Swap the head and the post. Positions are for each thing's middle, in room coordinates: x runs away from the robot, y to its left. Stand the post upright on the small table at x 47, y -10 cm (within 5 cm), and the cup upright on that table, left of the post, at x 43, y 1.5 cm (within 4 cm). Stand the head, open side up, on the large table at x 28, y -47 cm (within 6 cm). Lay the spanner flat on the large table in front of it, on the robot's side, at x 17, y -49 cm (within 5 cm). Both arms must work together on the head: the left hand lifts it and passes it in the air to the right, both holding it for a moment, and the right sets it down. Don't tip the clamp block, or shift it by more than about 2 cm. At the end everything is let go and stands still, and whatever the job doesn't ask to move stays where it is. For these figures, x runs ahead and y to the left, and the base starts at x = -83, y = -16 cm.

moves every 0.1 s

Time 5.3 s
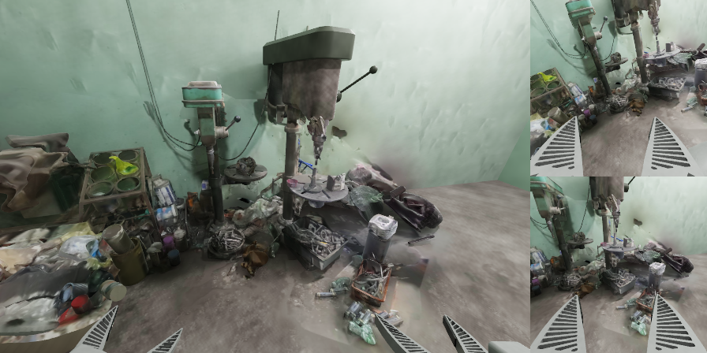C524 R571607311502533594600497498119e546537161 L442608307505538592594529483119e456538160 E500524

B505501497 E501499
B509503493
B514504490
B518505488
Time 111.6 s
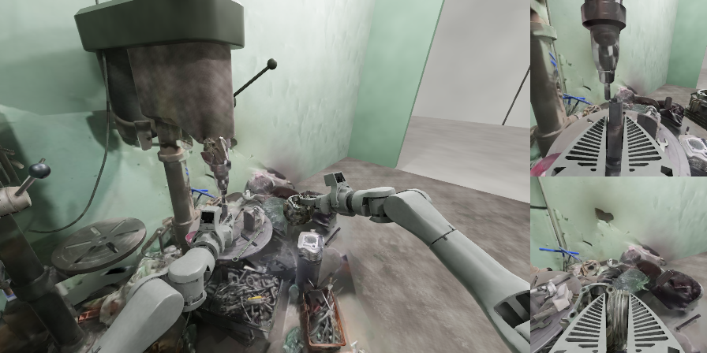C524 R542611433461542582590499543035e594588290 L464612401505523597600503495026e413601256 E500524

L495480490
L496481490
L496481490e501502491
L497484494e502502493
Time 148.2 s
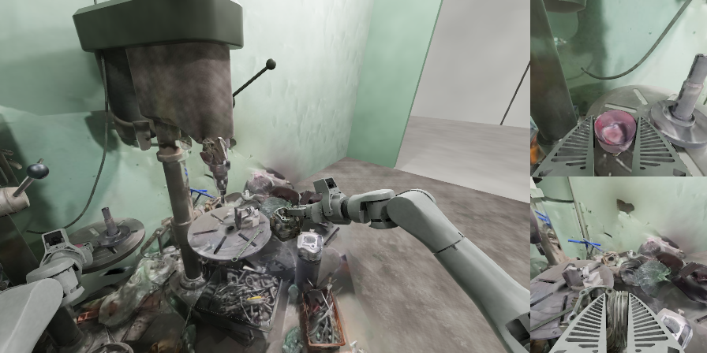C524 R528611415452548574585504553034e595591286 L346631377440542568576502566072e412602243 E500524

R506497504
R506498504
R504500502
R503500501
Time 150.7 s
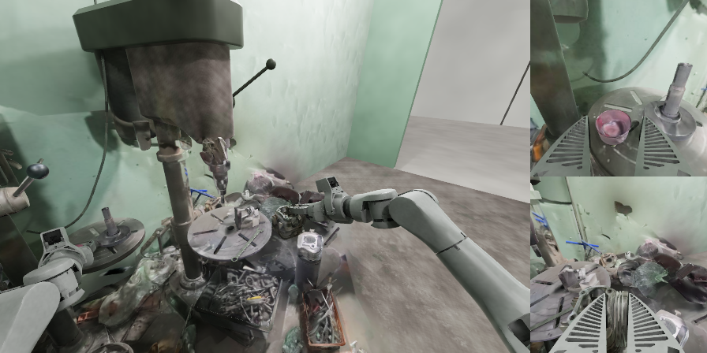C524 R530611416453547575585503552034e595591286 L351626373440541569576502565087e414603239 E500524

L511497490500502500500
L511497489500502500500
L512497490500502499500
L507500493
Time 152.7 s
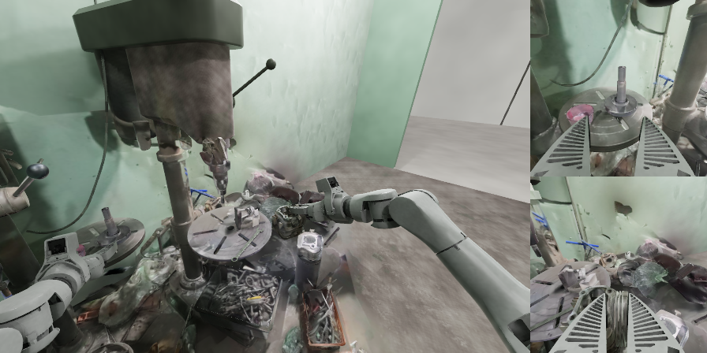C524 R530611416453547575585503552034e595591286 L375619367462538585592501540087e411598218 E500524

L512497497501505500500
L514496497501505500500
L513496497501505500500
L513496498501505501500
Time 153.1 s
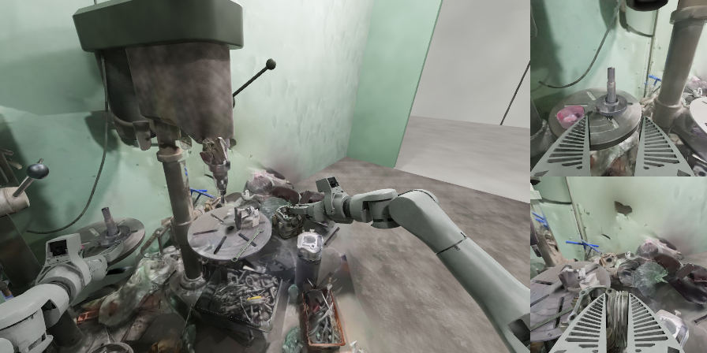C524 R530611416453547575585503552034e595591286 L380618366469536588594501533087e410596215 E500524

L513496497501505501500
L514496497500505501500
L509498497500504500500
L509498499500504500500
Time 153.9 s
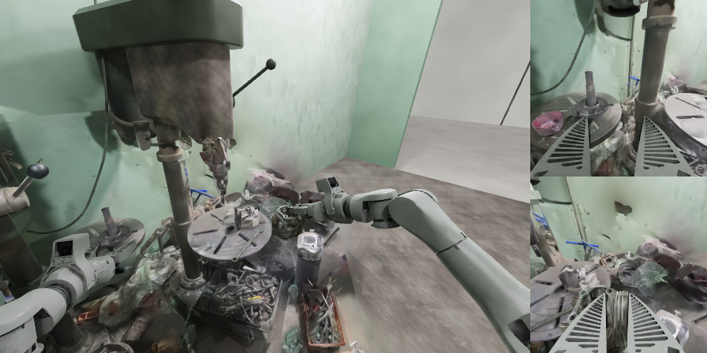C524 R530611416453547575585503552034e595591286 L390616367482534592598501519087e408593211 E500524

L513499501501505501500
L514499501501505500500
L508501499500503500500
L508502501500503500495
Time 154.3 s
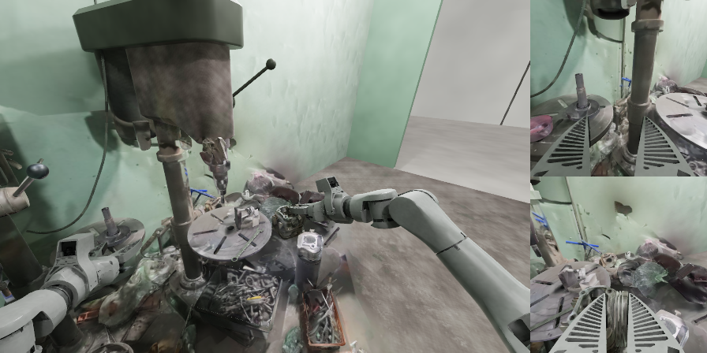C524 R530611416453547575585503552034e595591286 L394615368487533594599501513086e408592210 E500524

L511501504500505500495
L513501505500505500495
L513500505500505500500
L514500506501505500500
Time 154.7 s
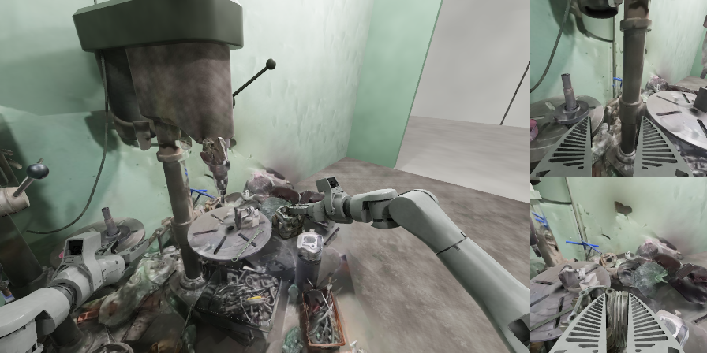C524 R530611416453547575585503552034e595591286 L399615370494532594600501506081e406591211 E500524

L513499506501505500500
L513499506501505500500
L510498505501504500500
L510499505501504500500
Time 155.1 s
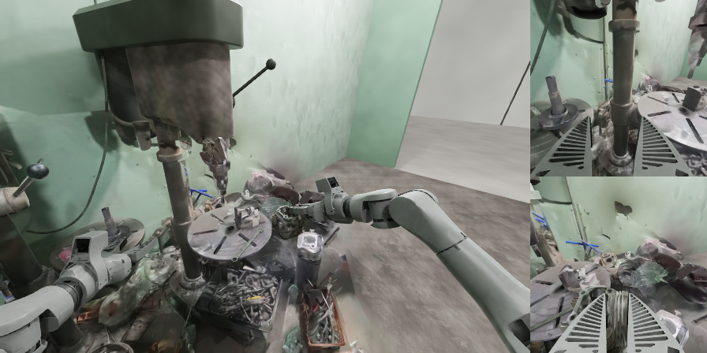C524 R530611416453547575585503552034e595591286 L403615372500531595600501500081e404590213 E500524

L511499506501505500500
L512499507501505500500
L512499507501505500500
L513499507501505500500
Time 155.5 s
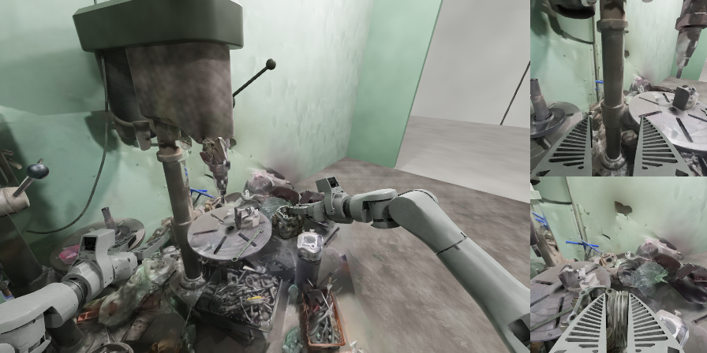C524 R530611416453547575585503552034e595591286 L408616375507530595600501492081e402589215 E500524

L513499506501505500500
L513499506501505500500
L510499506501504500500
L510498506501504500500
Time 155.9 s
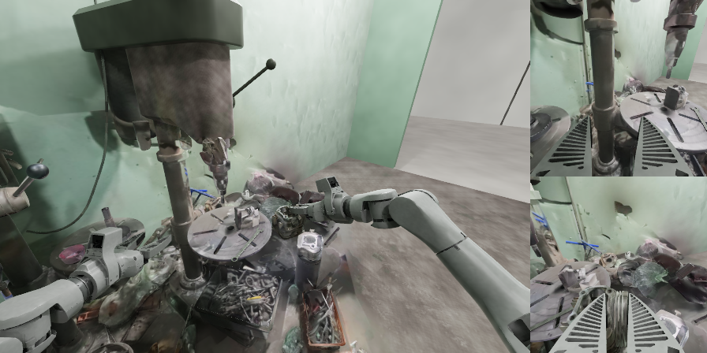C524 R530611416453547575585503552034e595591286 L413616378514529595599500485081e401589218 E500524

L511498506501505500500
L512499507501505500500
L512499507501505500500
L513498507501505500500
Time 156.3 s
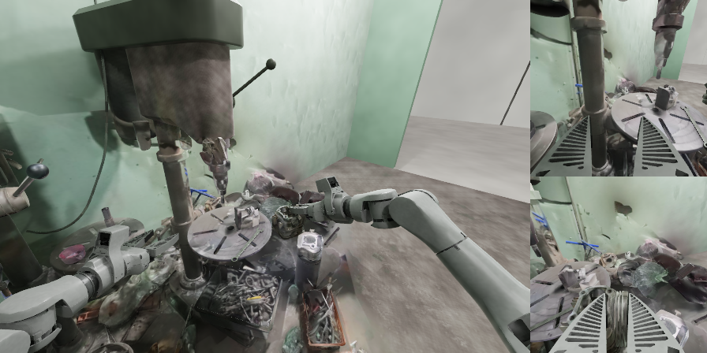C524 R530611416453547575585503552034e595591286 L418616380521528594598500478081e399589221 E500524

L512498507501505501500
L512498507501505501500
L510498506501504500500
L510498506501504500500
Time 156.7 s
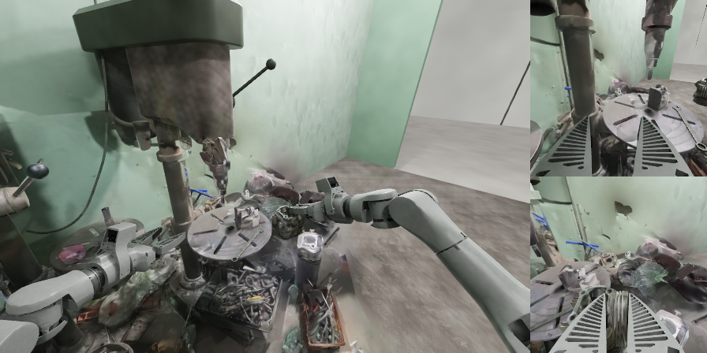C524 R530611416453547575585503552034e595591286 L422616383527527592596501471081e398588224 E500524

L512499507501505500500
L512498508501505500500
L512498508501505500500
L512498507501505500500
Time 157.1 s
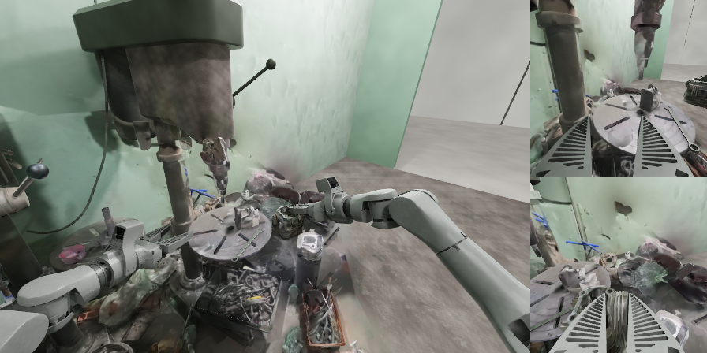C524 R530611416453547575585503552034e595591286 L428616386534526590593501464081e396588229 E500524

L512498507501505500500
L512497508501504500500
L509497507501503500500
L509498507501504500500
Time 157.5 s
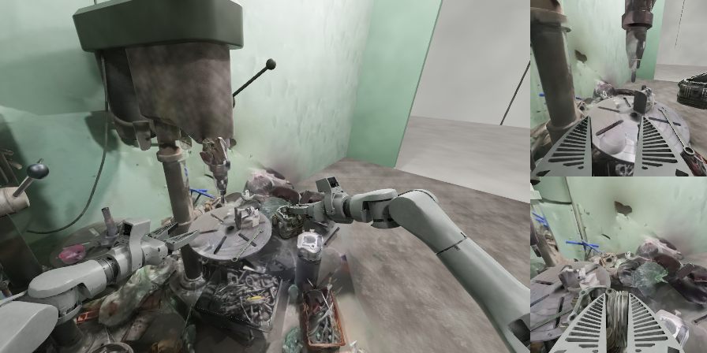C524 R530611416453547575585503552034e595591286 L432616388539525589591501459081e396588232 E500524

L510499508501504500500
L510499509501504500500
L511499509501504500500
L511498509501504500500
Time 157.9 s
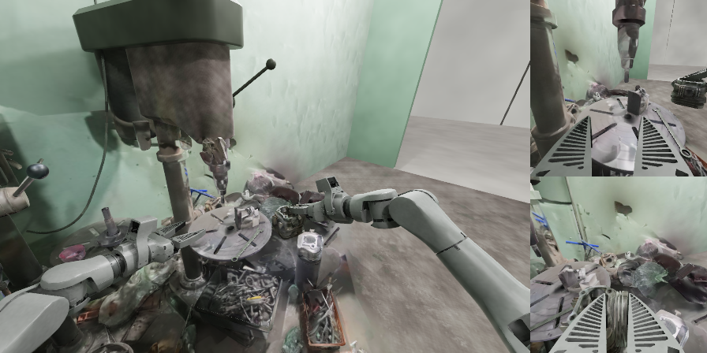C524 R530611416453547575585503552034e595591286 L437617392545525586588501453081e395588238 E500524

L511498509501504500500
L509498508501504500500
L509499509501503500500
L509500511500503500500
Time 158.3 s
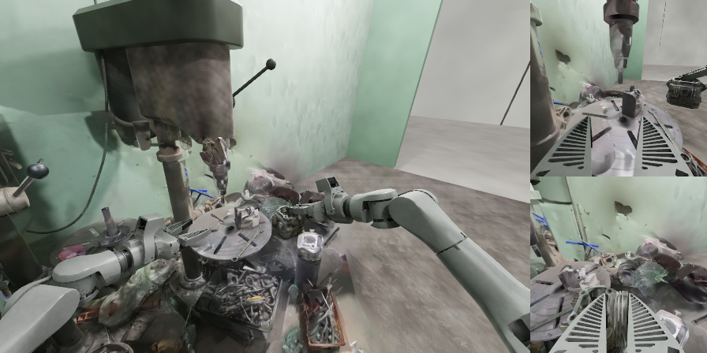C524 R530611416453547575585503552034e595591286 L441618395550524583586501448081e395588243 E500524

L509500511500503500500
L508499511501503500500
L510499511501503500500
L510499511501503500500
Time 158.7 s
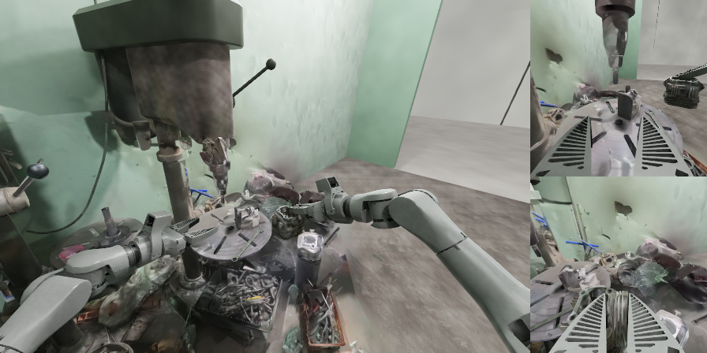C524 R530611416453547575585503552034e595591286 L445619400554524581583502444081e396588249 E500524

L505498508
L505499508500502500500
L509501509500503500500
L509500511500503500500
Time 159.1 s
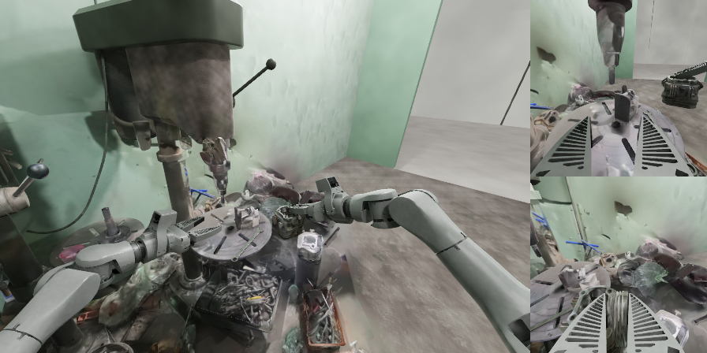C524 R530611416453547575585503552034e595591286 L448620403557525578581502441081e397588255 E500524

L509499511501503499500
L509499510501503499500e507503513
L508499509
L507498508500502500500
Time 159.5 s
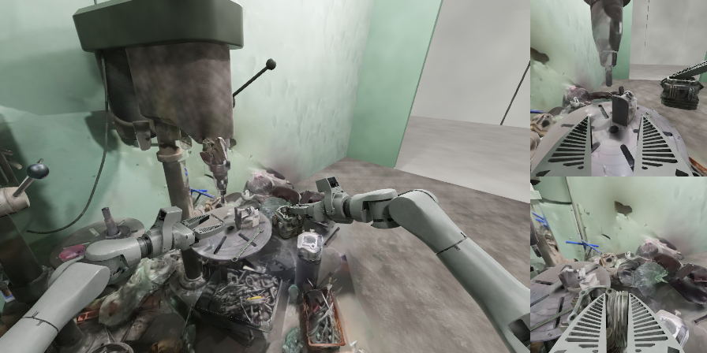C524 R530611416453547575585503552034e595591286 L451621406560524576578502438081e399588260 E500524

L507500507
L505499507500501500500
L505500506501502499500
L505499506
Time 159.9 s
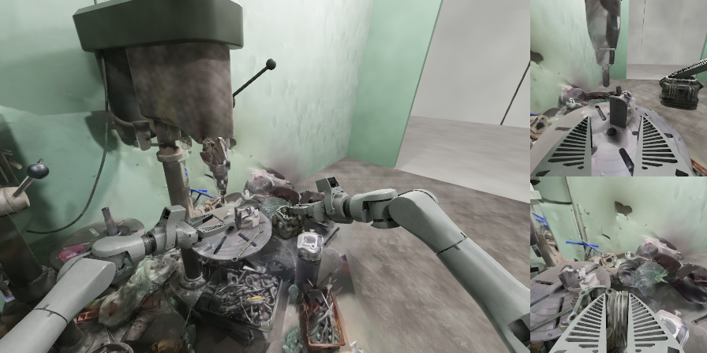C524 R530611416453547575585503552034e595591286 L453621409562524575577502436081e399588263 E500524

L505499506
L505499505500501500500
L504500504
L503499504500501500500
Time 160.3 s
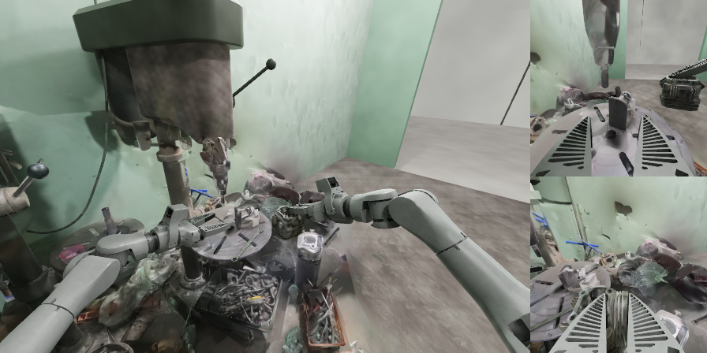C524 R530611416453547575585503552034e595591286 L455622410563524574576502435081e400588266 E500524

L504499504
L504499504500501500500
L504499504
L504499504501501499500
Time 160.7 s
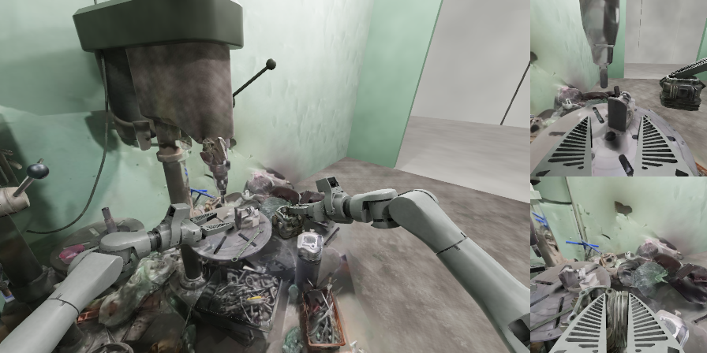C524 R530611416453547575585503552034e595591286 L456622412564525573575502434081e401587268 E500524

L504499504501502499500
L504500504
L504499504
L504499503
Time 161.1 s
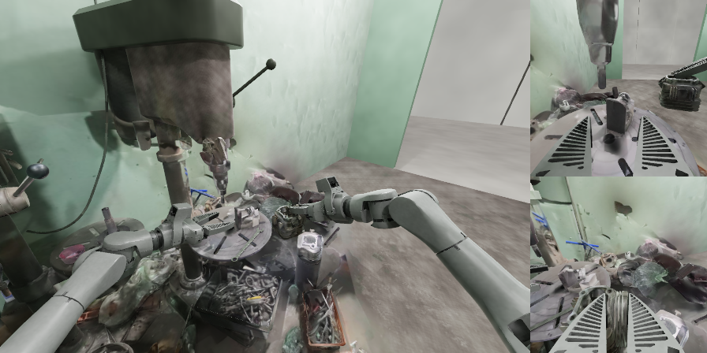C524 R530611416453547575585503552034e595591286 L458623413565524572574502433081e402587270 E500524

L502499502
L501499502
hold
hold
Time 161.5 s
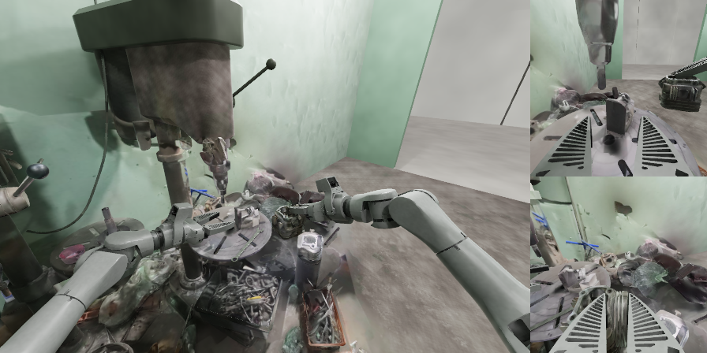C524 R530611416453547575585503552034e595591286 L458623414565524572574502432081e402587271 E500524

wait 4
L503501504500501500500
L507503508
L510502510
L507500507
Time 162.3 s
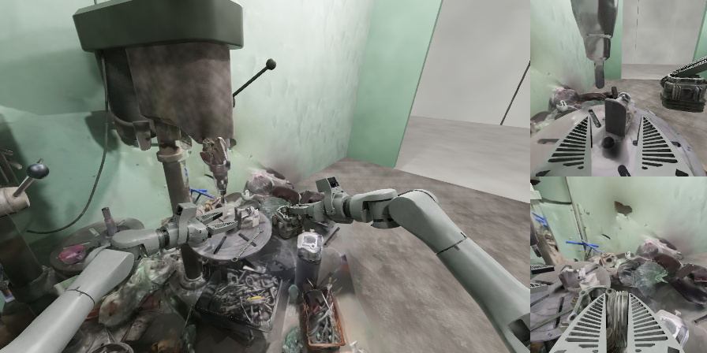C524 R530611416453547575585503552034e595591286 L461624417566524571573502432081e404587274 E500524

L506500507
L507502507
L508502508
L506500507
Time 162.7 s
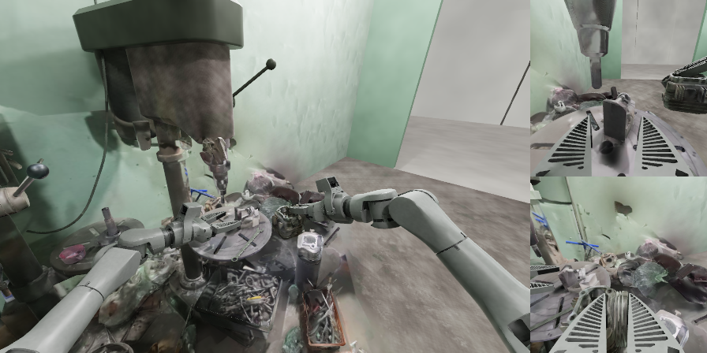C524 R530611416453547575585503552034e595591286 L463625419566524571573502432081e406587277 E500524

L505500507
L505501507
L505501507
L504500506
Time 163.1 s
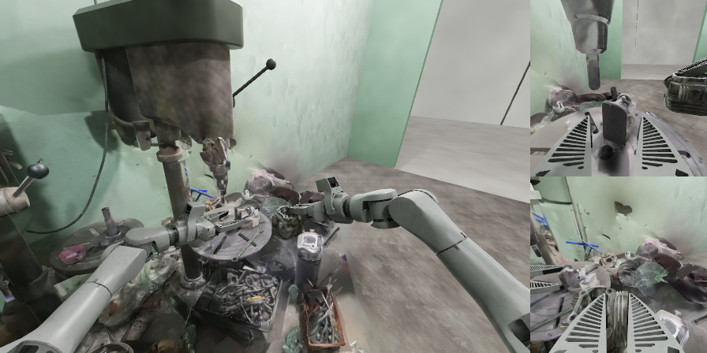C524 R530611416453547575585503552034e595591286 L465626422566524571573502432081e408587280 E500524

L503500505
L503500504
L503500504
L503500504
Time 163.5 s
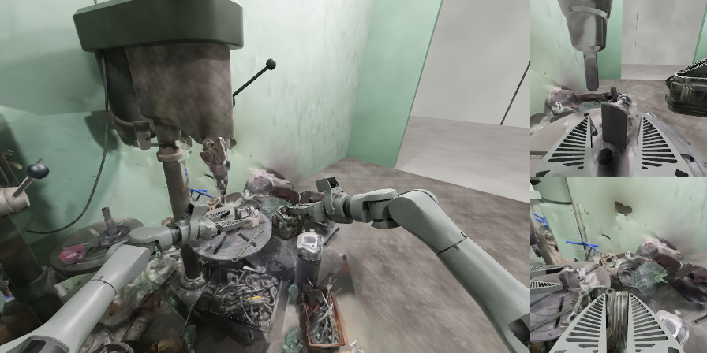C524 R530611416453547575585503552034e595591286 L467627423566524571573502432081e409587282 E500524

L503500504
L503500504
L503500504
L503500504
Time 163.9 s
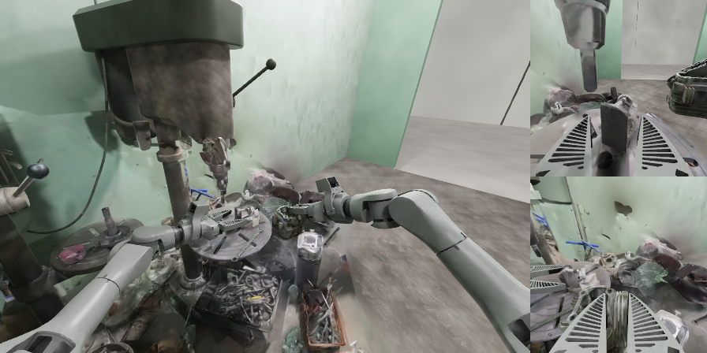C524 R530611416453547575585503552034e595591286 L468627424566524571573502432081e410587283 E500524

L503500504
L503500504
L503500504
L502500504
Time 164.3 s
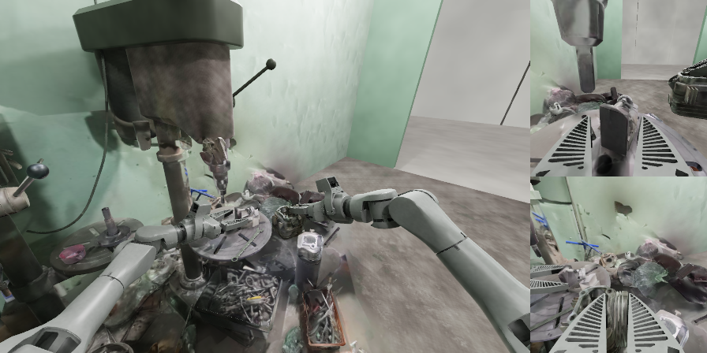C524 R530611416453547575585503552034e595591286 L469628426566524571573502432081e411587285 E500524

L502500504
L502499503500500500460
L501499501500500500460
L500500500500500500460
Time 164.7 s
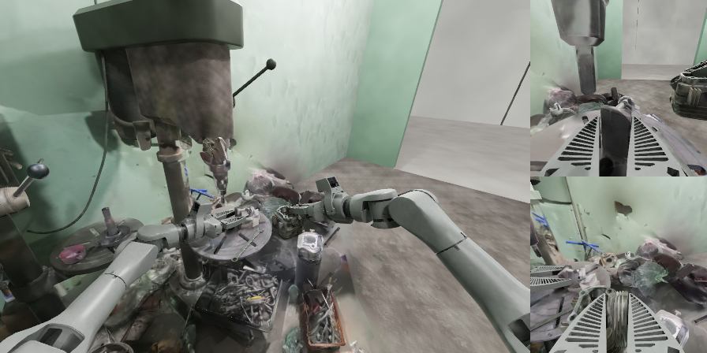C524 R530611416453547575585503552034e595591286 L470628427566524571573502432050e412586286 E500524

L500500499500500500460
L500500500500500500460
L500500500499500500460
hold
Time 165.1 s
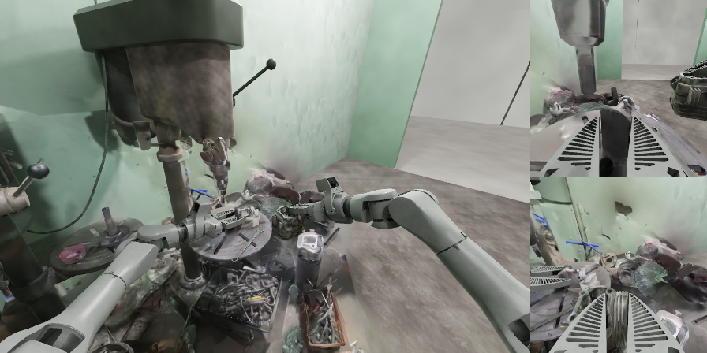C524 R530611416453547575585503552034e595591286 L470628427566524571573502432050e412586286 E500524

hold
hold
hold
hold
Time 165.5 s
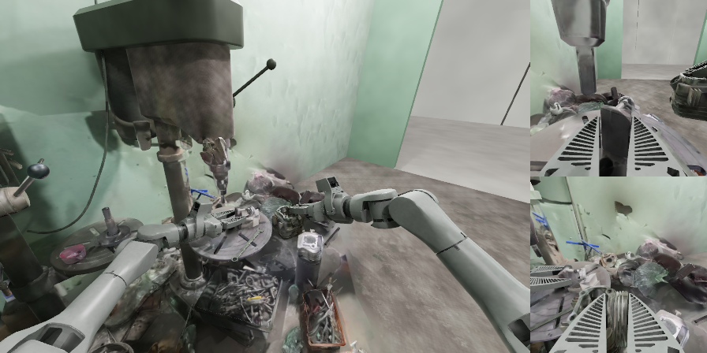C524 R530611416453547575585503552034e595591286 L470627427566524571573502432050e412586285 E500524

hold
hold
L502499498500496500490
L504499497500492500490
L504499496501490500490
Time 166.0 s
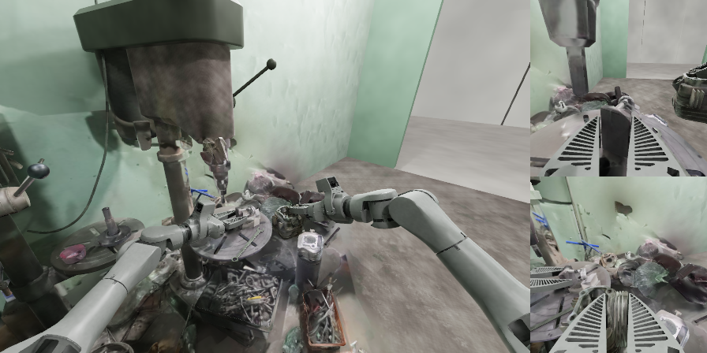C524 R530611416453547575585503552034e595591286 L471627426560525576578502437050e412589282 E500524

L505498496501489499490
L505498496500489499490
L506498495500490499490
L507498495501491499490
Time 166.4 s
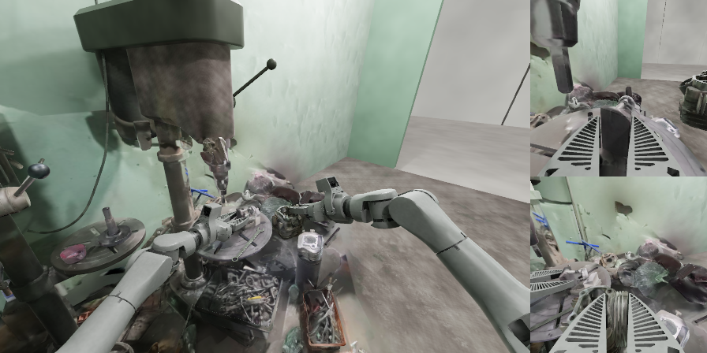C524 R530611416453547575585503552034e595591286 L473627424548525584587502450050e415596275 E500524

L507498496501491499490
L506498497500494500490
L506497497500495500490
L507497497501494499490
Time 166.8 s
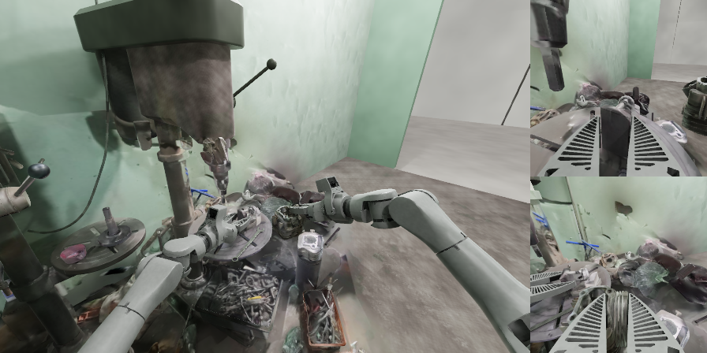C524 R530611416453547575585503552034e595591286 L475627423540525588591502458050e418599271 E500524

L507498497501494499490
L507498498501494500490
L507497498501494500490
L507497498501494499490
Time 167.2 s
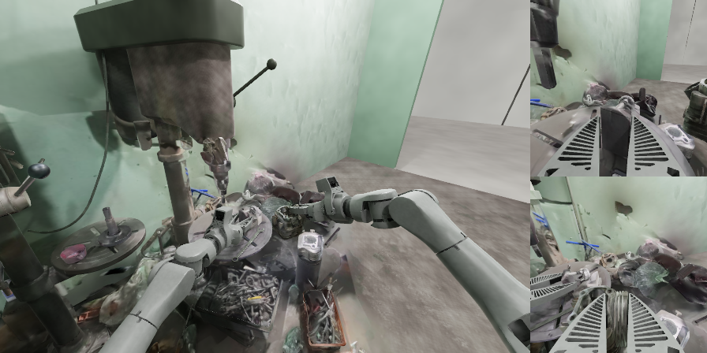C524 R530611416453547575585503552034e595591286 L477627422531525592595502467050e424602269 E500524

L507498498500493499490
L507498498500493499490
L507498498501494499490
L507498498501494499490
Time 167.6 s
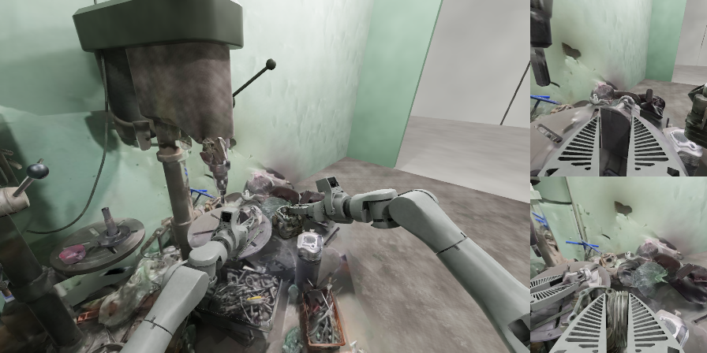C524 R530611416453547575585503552034e595591286 L479627421522525594597502477050e430605268 E500524

L509498498501494499490
L508498498500494500490
L506499498500496500490
L504499499
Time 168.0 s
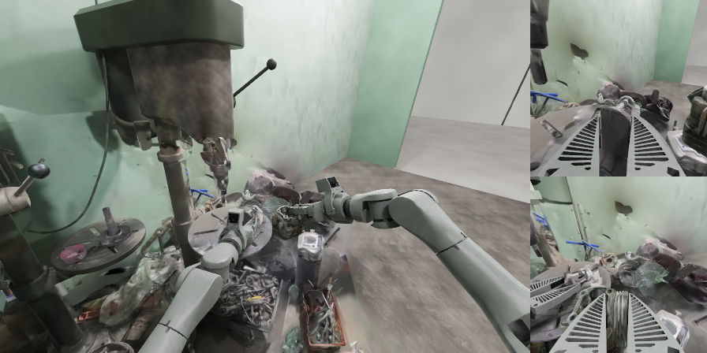C524 R530611416453547575585503552034e595591286 L481627420515525596599502484050e434606268 E500524

L503499499
L502498499
L502499499
L502499499
L502499500
L502499500
L502498499
L502498499
L502499500
L502499500
L502498499
L502498499501501499531
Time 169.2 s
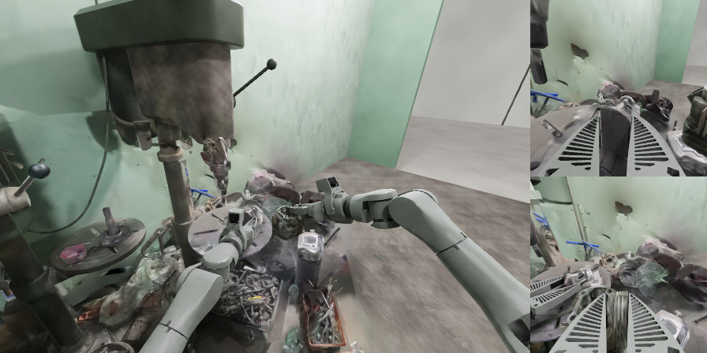C524 R530611416453547575585503552034e595591286 L481627420515525596599502484050e435606268 E500524

L502499500501501499531
L502498500501500499528
L500500500500500500506
hold
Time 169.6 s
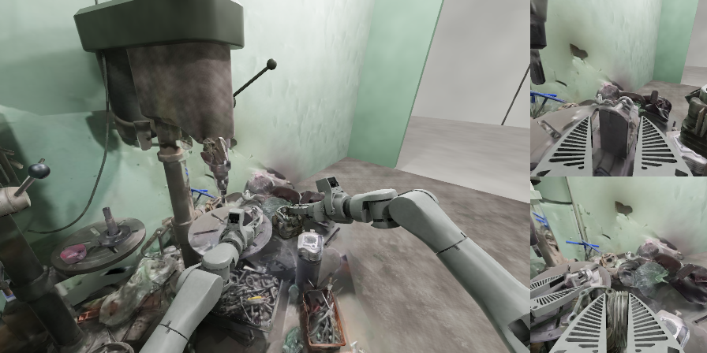C524 R530611416453547575585503552034e595591286 L482627420515524596599502484079e435606267 E500524

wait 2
L499497494
L499495489
L498497485
L495498485
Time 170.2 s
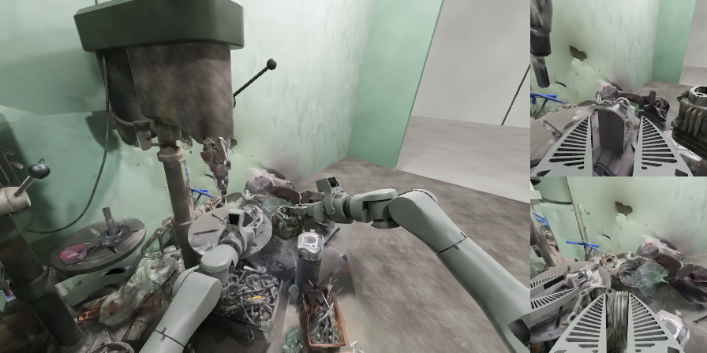C524 R530611416453547575585503552034e595591286 L482625416516524596598502483079e434607265 E500524

L495499489
L494499489
L493498487
L491498486
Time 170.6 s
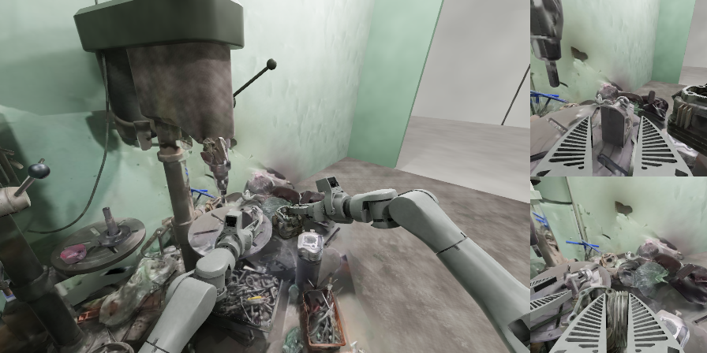C524 R530611416453547575585503552034e595591286 L481624412516524596598502483079e432608260 E500524

L491498486500498500500
L492498487
L491499487
L488499487499498500500
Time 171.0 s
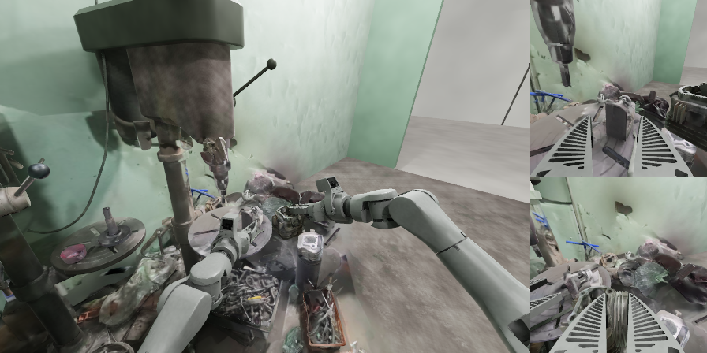C524 R530611416453547575585503552034e595591286 L478622407515524596599502484079e431609255 E500524

L489500487
L489499487
L488499487500498500500
L489499487e501502485
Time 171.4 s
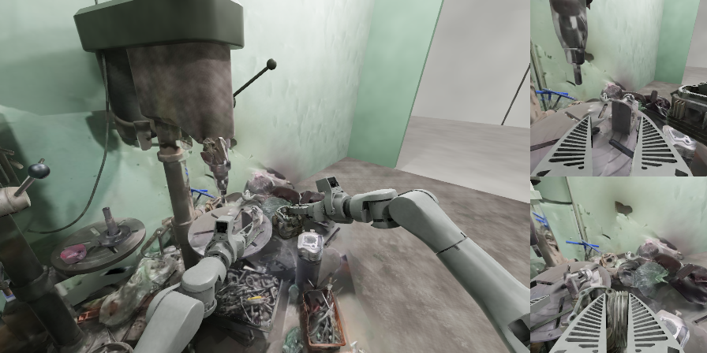C524 R530611416453547575585503552034e595591286 L475621402513524596599502486079e430609250 E500524

L490500489
R496499497 L492500489499498500500
R492499494500500501490 L491499489
R489500492 L488498489500498500500
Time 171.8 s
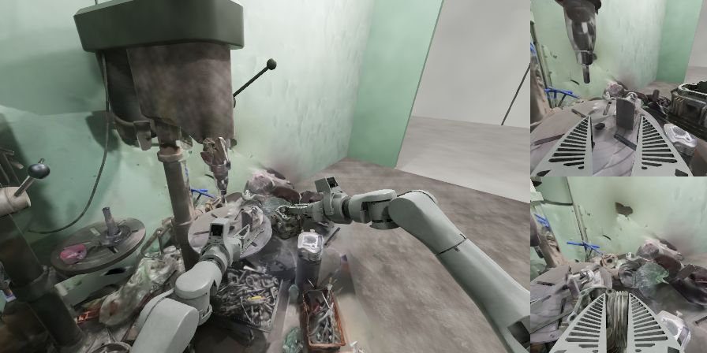C524 R529610416453546575585504552034e595592285 L472620397512525596599502487079e430610246 E500524

R489502491 L487499488500498500500
R490501491 L487500487
R490501491 L487500487499498500500
R489501491499500501490 L489500488499497500500
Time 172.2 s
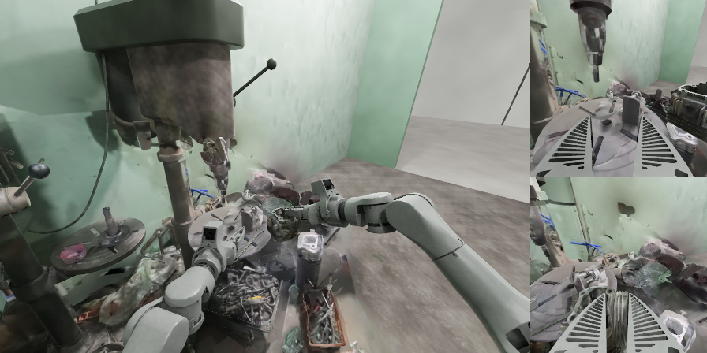C524 R525611413452546575585504552034e593594284 L468620393510525596599502489079e428609241 E500524

R492501493 L491500491
R492500493 L491500491
R491500493500499501490 L488499489
R489501491 L488499488500498500500
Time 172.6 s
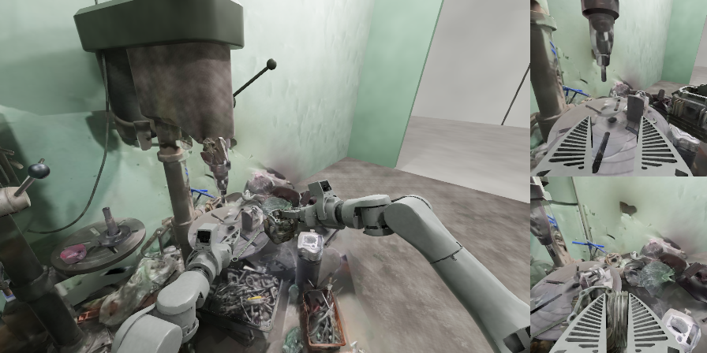C524 R522611410452546574585505552034e592595283 L465619389508525596600502491079e428609236 E500524

R489500491 L490499487
R488499492 L489499488499498500500
R489500492500500501490 L488499488
R489501491 L488499487500498500500
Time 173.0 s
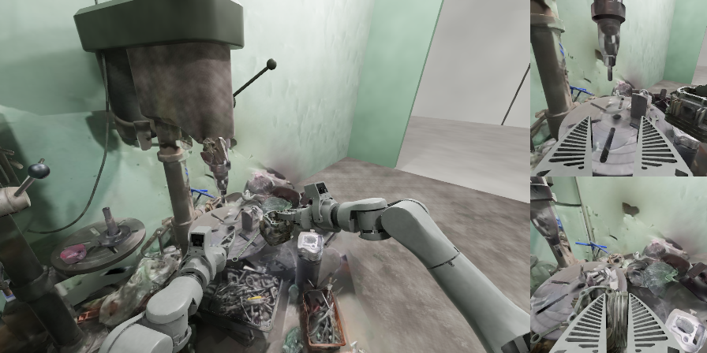C524 R518611408451545575585506552034e590597282 L462618384506526596600502493079e427608232 E500524

R492501492e502500497 L491500490
R492501493499499501490e503500498 L491499491500498500500
R492499494 L488496490
R490497494 L487497488500498500500
